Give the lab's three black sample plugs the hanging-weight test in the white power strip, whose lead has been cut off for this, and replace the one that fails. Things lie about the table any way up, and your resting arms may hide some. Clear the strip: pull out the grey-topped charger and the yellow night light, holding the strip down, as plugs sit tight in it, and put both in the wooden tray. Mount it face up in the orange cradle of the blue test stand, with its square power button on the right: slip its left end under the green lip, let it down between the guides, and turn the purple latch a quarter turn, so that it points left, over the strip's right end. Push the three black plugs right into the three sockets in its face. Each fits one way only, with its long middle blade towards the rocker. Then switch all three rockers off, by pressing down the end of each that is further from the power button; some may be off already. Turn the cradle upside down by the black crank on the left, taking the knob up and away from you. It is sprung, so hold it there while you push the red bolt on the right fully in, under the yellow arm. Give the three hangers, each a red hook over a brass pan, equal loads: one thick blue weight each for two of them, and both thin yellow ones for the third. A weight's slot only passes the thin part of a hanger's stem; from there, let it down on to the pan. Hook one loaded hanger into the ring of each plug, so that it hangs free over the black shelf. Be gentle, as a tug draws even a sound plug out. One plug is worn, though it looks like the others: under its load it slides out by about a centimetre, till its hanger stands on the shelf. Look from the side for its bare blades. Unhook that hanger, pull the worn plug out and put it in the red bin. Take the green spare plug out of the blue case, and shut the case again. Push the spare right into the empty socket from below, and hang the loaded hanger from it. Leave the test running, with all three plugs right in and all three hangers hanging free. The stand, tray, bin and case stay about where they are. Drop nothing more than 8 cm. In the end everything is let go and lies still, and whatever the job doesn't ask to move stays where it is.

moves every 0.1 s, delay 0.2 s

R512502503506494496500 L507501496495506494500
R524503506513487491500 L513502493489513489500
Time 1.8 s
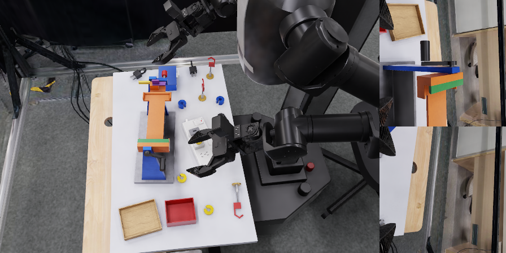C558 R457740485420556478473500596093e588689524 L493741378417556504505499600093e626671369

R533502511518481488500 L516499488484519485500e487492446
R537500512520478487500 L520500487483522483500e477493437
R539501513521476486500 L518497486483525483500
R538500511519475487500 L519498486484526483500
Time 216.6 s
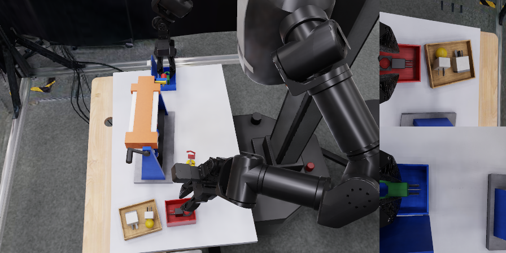C558 R475785498502597475400501495022e523664557 L491766350450587494488500599029e591669325

R497460498
R498475498
R498490498
hold
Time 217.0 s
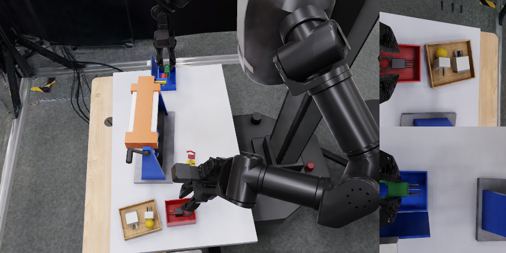C558 R474771498501597474400500495022e524659560 L491766350450587494488500599029e591669325

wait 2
R507495488493502493490 L505494517508504503500
R514491476486504487490 L509488535515508505500
R515487468481506483490 L517484547519511506500
R521486462478507479490 L518481555522512507500
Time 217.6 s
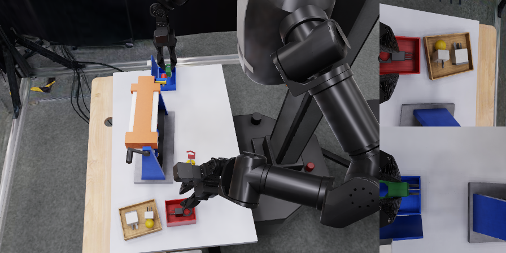C558 R477769494507594467400507496022e524659560 L492764355448585503492492599029e593667325

R521485461476507478490 L520483558524512507500
R521486461476507478490 L518484559524512508500
R522487462477508478490 L518487559524512508500
R523487460477508477490 L519489561525512508500
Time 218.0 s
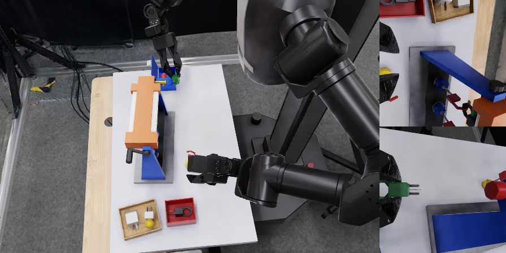C558 R485762478529573438406535498022e523663557 L498756379442572539512461591029e599662325

R524487461477507477490 L516492562525512508505
R523486460476507478490 L513494563525512509505
R521488463478507479490 L509498564525511510506e498546537
R520490466481506481490 L507501565525510511500e494551547
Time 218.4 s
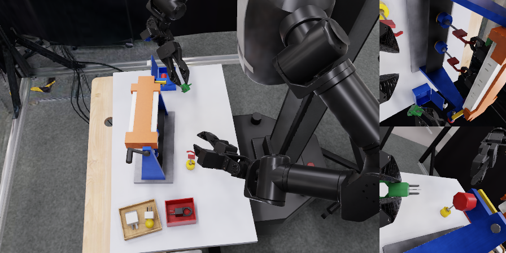C558 R494755462539536415422562490022e524674550 L504750404445544571535435567031e602668331

R516492474486505485490e513525477 L503504560524508510500
R512494481489504489490e512520482 L501508555522507509500
R505497490494503495490 L499509542516505507500
R502500496 L498508533512503505500
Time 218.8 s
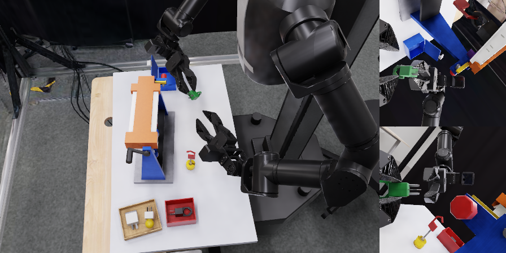C558 R502750450538504407438575478022e527684541 L508750429453508588554424536035e598685347

L498505516506501503500
L498503507
hold
hold
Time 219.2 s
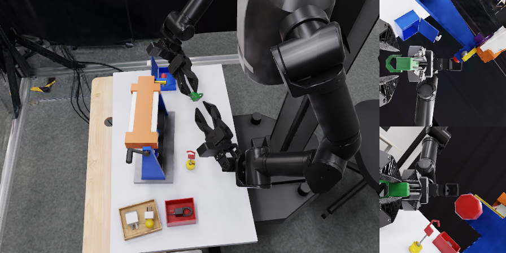C558 R502750449536500407439576477022e529687539 L508752439456493590560423523035e592695358

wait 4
L497499507
L494499513
L493498515
L495497512
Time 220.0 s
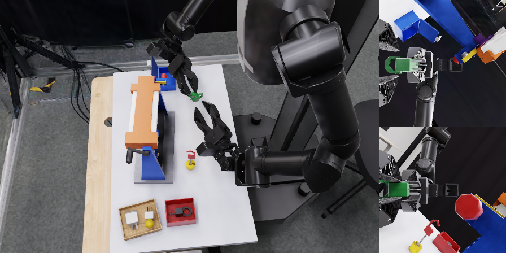C558 R502750448536500407439576477022e529687539 L507752441456493590560423523035e592695359

L496498509
L496498508
L496498508
L497499508
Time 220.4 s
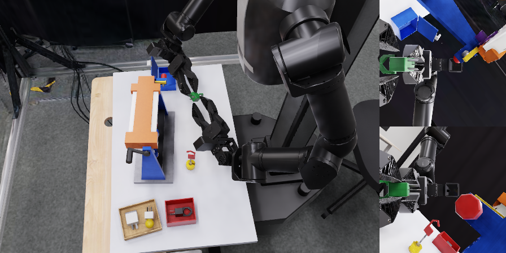C558 R502750448536500407439576477022e529687539 L505751445456493590560423523035e591697361

L497499507
L497499506
L498500504500500500474
L499500502500500500474
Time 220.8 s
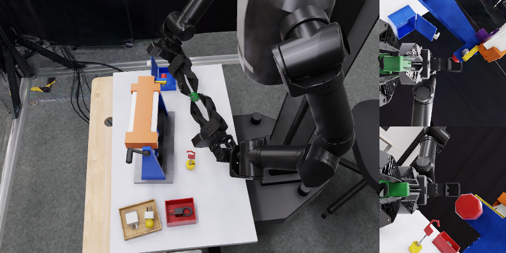C558 R502750448536500407439576477022e529687539 L503751448456492590560424523035e590697363

L500500500500500500480
L500500500500500500489
L500500500500500500489
L500500500500500500489
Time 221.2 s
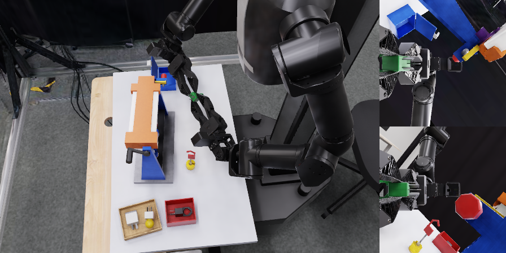C558 R502750448536500407439576477022e529687539 L503751449456492590560424523022e589698363

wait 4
R500500500500500500514
R500500500500500500514
R500500500500500500512
R500500500500500500505
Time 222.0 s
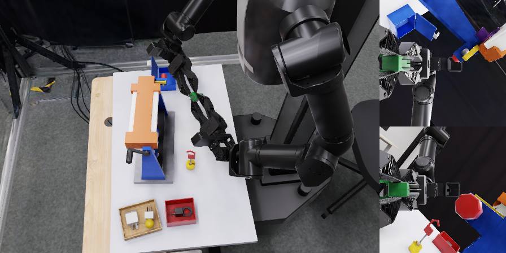C558 R502750448536500407439576477026e529687539 L503751449456492590560424523022e589698363

hold
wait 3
R496500512
R491500524
R487502531
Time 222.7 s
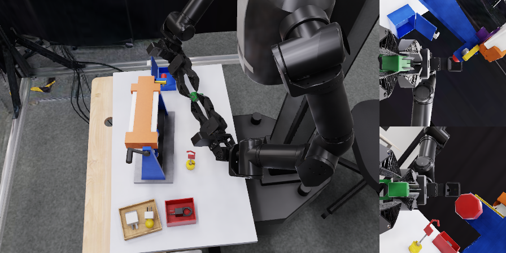C558 R503750449536499407440576476034e528686539 L503751449456492590560424523022e589698363

R485501531
R490501519
R495501508
hold
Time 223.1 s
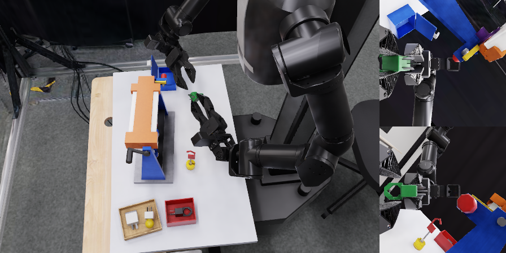C558 R499750459536500407440576477034e527685540 L503751449456492590560424523022e589698363

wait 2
R490500509510502498500
R480501517520504496500
R470499526528508496500
R466498526532511496500
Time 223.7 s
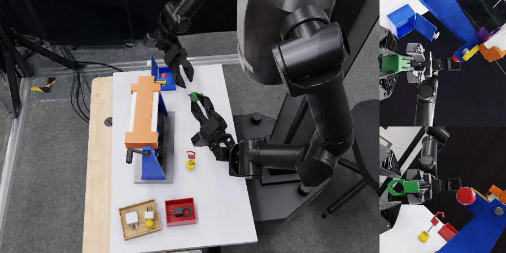C558 R496751462534508406441580486034e527682544 L503751449456492590560424523022e589698363

R465496529533512496500
R464495528532512497500
R464496527532513497500
R464496527532513497500
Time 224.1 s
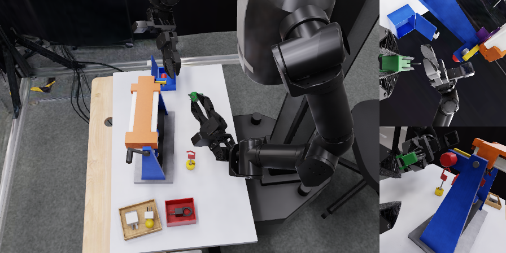C558 R483753473521549415450580534034e525667556 L503751449456492590560424523022e589698363

R463496527531513498500
R462497525531514498500e480508484
R464501525531515498500e478512479
R464503526534517498500
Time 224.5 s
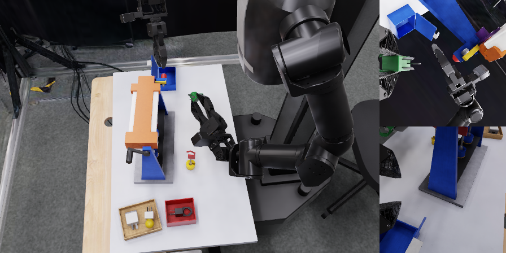C558 R470754485510582444464556575034e519662556 L503751449456492590560424523022e589698363

R467507527534518499500e476508478
R470511527535518499500e478509476
R479514522529516500500e485510480
R488515514521512501500e492511485
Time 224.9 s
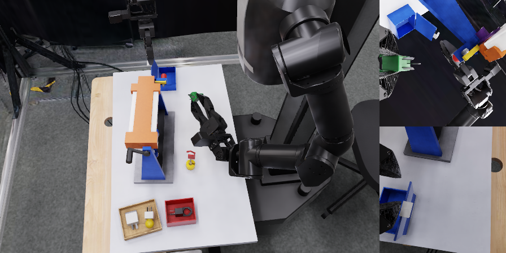C558 R458756494503597477482524596034e513665549 L503751449456492590560424523022e589698363

R498509504509505500500
R501503500
hold
hold
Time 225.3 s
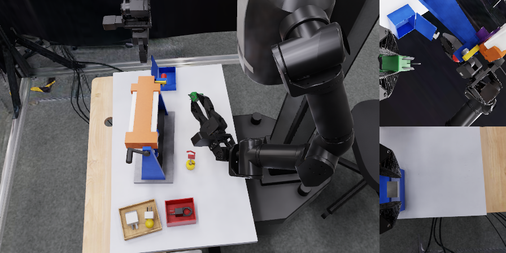C558 R453760498500600500496500600034e509668544 L503751449456492590560424523022e589698363

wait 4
R502509500
R504518500
R507524500
R508525500
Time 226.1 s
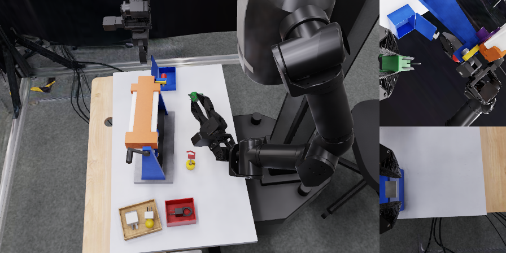C558 R453762498500600500496500600034e509669544 L503751449456492590560424523022e589698363

R514512501
R520500501
R525496502
R530498502
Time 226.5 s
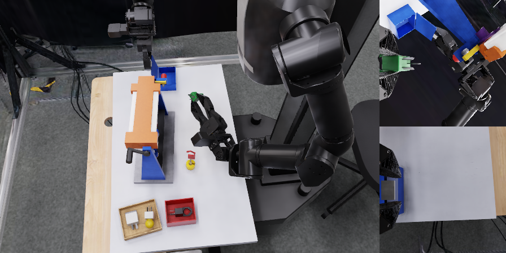C558 R458768498500600500496500600034e513671545 L503751449456492590560424523022e589698363

R534504502
R534508502
R531514502
R528518502
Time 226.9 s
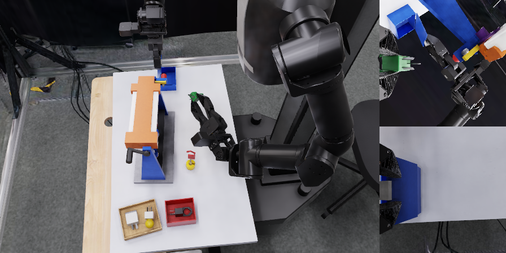C558 R467768499500600500496500600034e519670550 L503751449456492590560424523022e589698363

R523521502
R519522502
R513519502
R509517501e508509496
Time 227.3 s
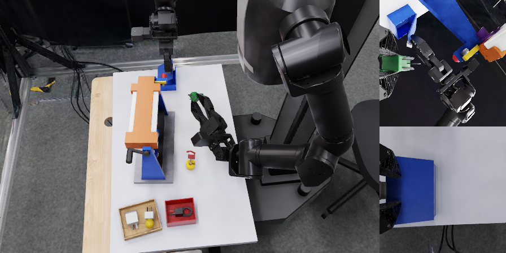C558 R477775499500600500496500600034e524671552 L503751449456492590560424523022e589698363

R505513500e506508496
R504510499
R501506500
R502505500
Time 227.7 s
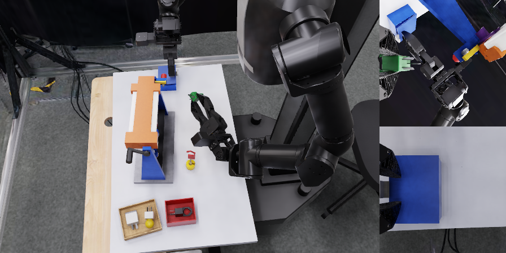C558 R479781499500600500496500600034e526674551 L503751449456492590560424523022e589698363

R502505500
R502504500
R502503500
R501502500
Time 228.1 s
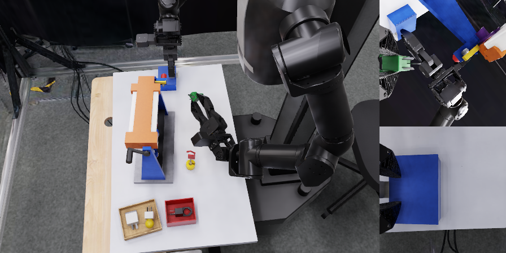C558 R479782499500600500496500600034e526674551 L503751449456492590560424523022e590697363

R501502500
R502502500
R502502500
R501502500
R501502500
R502502500
R501485500 L493499490493492502490
R501467500 L486498480486484505490
R498474501 L484495471481478507490
R498491501 L481494467478474508490
L480492465478473508490
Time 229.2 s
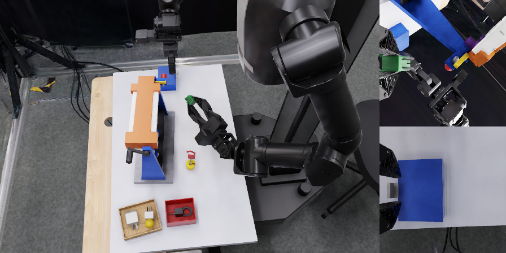C558 R480775499501600500496500600034e527672553 L498751443443502582559431543022e596695363

L480491466478473508490
R500500502 L479492466478472508490
R500500502 L479492466478472509490
L479493466478473508490e501504523
